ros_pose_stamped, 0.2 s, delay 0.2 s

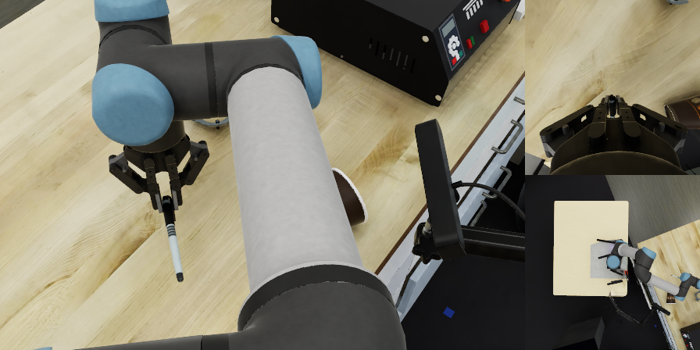R 646 -149 65, -18 6 -98, -31 -95 0, 14. Camera 145 0 773, 52 -31 -79, -51 -86 1
pose: {position: {x: 0.6455, y: -0.1487, z: 0.0649}, orientation: {x: -0.983, y: 0.157, z: 0.093, w: 0.016}}
gripper: {position: 0.0136}

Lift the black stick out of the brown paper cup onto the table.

pose: {position: {x: 0.6453, y: -0.1278, z: 0.0292}, orientation: {x: -0.983, y: 0.157, z: 0.094, w: 0.017}}
gripper: {position: 0.0000}
